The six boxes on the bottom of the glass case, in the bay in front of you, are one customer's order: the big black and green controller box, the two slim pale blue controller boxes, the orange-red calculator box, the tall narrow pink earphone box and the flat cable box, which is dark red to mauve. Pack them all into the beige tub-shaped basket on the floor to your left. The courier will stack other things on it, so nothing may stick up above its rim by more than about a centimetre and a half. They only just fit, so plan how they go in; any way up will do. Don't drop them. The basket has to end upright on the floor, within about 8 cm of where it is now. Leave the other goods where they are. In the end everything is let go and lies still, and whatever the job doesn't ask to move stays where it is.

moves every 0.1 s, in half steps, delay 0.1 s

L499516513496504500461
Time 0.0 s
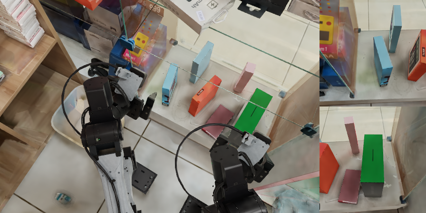C569 R558690295545553572585501447098 L487690336541555573587500450098

L495532527492508496461
L502554544490520495481
L509566552490530495500
L546574525494536500500
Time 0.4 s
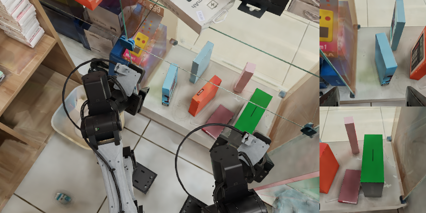C569 R558690295545553572585501447098 L486697342545559567584496446059

L576578497499538503500
L598570472500528504500
L596560466498512505500
L589562471489496506500
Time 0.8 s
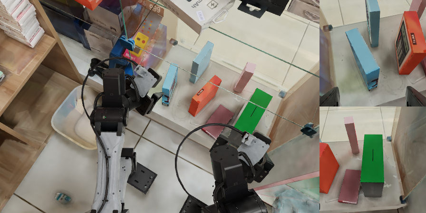C569 R558690295545553572585501447098 L502708340560558556568501426059

L578570479485484510500
L569576491483476513500
L565572501488474513500
L555552520492474512500
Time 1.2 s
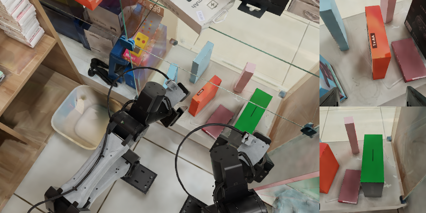C569 R558690295545553572585501447098 L520717334560563549564499423059

L545528534495476508500
L528516534496480506500
L519506529496486506500
L515496518498490501500
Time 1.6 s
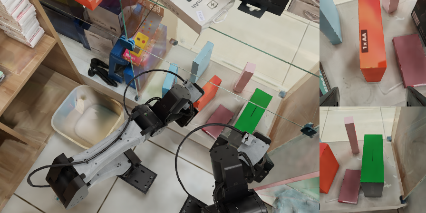C569 R558690295545553572585501447098 L526726337550572549570500428059

L516492513500494500500
L512488508
L510484509
L509478507504498494500
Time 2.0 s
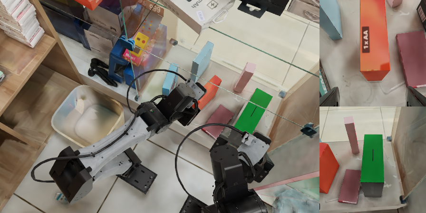C569 R558690295545553572585501447098 L527728338548574548571501429059

L509478507504498494500
L509478507504498494500
L509478507504498494500
L507482506
L503490503
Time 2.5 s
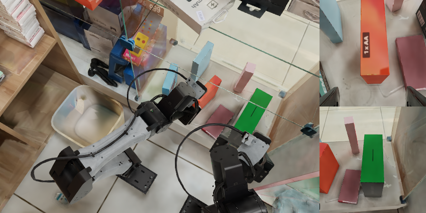C569 R558690295545553572585501447098 L528726339549572549571500430059

L501496502
hold
hold
L502506506494500507500
L502514512489498511500
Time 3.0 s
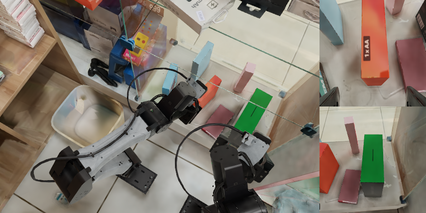C569 R558690295545553572585501447098 L528725339549572550571500430059

L508526516483496517500
L513532517479498519500
L522536524477498519500
L525538527477498519500
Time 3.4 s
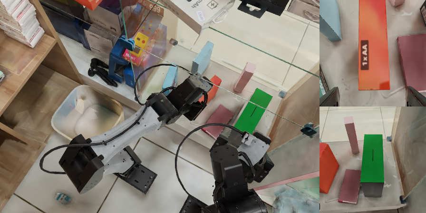C569 R558690295545553572585501447098 L532729342540581543572501430059

L524538525480498516500
L521534522483498513500
L515524518489498506500
L514518514494500500500
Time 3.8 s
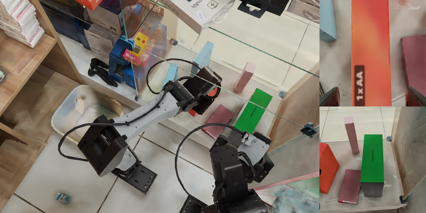C569 R558690295545553572585501447098 L537734347533587537572502431059

L505512509496500500479
L500508504496500500479
L497506503496500500490
L496506501
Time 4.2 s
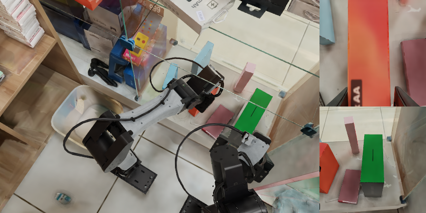C569 R558690295545553572585501447098 L538734348533587537572502431039

L496506501
L496508501
L497506499496500500479
L497504499497500499479
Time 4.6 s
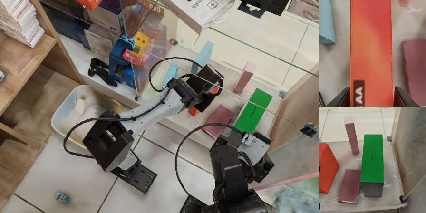C569 R558690295545553572585501447098 L538735348533587536572501431030

L499504498498500501489
L499504498498500501489
L499502498498500501489
L496480491500500500490
L491458482502500499490
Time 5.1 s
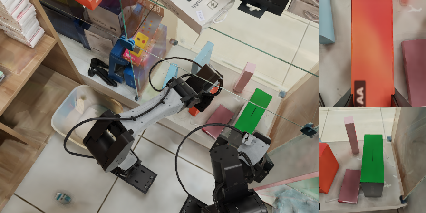C569 R558690295545553572585501447098 L537735348533587536572501431030

L470464456501488502490
L451472433503476501490
L433472412506458500490
L414478402507442502490
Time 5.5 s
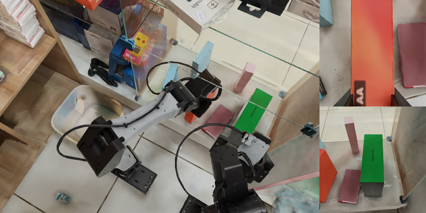C569 R558690295545553572585501447098 L531732337528590533576500435030

L400480411510428498490
L393480427513418495490
L381462455515404490490
L375446479518396485490
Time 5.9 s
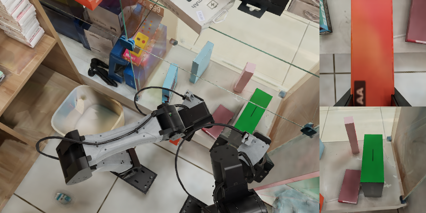C569 R558690295545553572585501447098 L514729318510592537592505461030

L365442516520390484490
L365440540521388481490
L363446556520396484490
L362452558516410492490
